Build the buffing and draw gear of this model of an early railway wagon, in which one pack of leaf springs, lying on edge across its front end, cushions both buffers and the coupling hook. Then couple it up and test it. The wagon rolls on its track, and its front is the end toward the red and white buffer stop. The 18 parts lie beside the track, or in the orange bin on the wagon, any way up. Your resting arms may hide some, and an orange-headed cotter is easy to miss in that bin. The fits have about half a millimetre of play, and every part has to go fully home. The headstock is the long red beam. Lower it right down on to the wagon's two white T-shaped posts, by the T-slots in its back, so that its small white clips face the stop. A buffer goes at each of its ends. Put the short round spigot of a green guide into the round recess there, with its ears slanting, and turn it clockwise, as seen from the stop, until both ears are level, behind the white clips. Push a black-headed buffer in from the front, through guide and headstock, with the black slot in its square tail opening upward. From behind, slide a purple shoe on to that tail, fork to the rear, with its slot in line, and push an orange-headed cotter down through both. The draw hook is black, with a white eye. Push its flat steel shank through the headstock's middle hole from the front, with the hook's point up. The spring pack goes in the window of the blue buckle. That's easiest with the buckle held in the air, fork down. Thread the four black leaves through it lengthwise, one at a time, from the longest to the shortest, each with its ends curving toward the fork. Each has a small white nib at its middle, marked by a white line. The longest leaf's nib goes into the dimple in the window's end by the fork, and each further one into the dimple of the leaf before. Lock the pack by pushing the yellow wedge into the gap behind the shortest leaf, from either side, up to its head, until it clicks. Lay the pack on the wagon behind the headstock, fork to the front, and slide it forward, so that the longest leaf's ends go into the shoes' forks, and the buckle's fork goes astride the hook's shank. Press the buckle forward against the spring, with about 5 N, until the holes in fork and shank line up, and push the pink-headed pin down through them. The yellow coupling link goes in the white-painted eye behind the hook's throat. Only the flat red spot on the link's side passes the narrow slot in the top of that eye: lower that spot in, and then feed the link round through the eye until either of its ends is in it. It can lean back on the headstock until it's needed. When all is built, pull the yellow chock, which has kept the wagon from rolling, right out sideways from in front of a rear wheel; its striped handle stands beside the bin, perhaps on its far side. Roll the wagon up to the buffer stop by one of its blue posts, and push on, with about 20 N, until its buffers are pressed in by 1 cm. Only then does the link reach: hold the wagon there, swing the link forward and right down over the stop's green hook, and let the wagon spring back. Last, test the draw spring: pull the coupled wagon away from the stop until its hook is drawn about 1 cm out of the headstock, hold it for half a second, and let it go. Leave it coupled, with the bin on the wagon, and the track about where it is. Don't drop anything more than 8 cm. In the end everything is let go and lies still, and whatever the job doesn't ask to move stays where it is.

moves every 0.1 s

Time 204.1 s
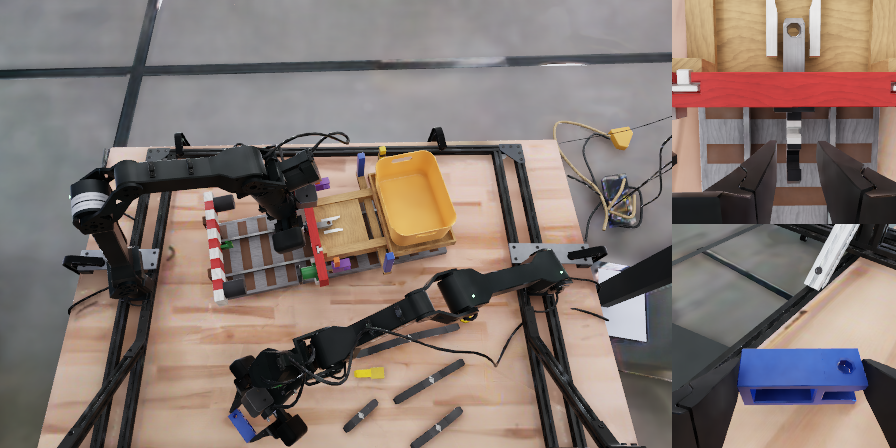C565 R448742251434550444436500577063 L474723354524597505520500402021

L484473508504496489500
L476465510505494486500
L471463510506493484500
L469465509506493483500
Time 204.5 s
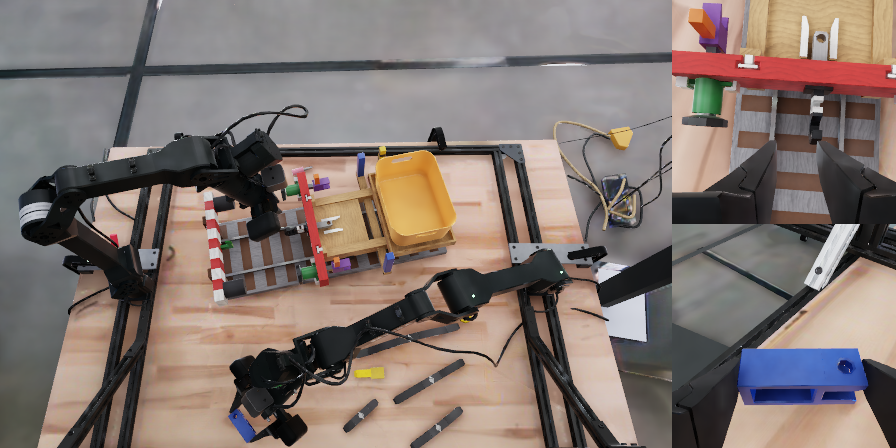C565 R448742251434550444436500577063 L464710358543589514528502404021

L470470507506494484500
L475478505505495487500
L484486503504496492500
L494495500502498497500
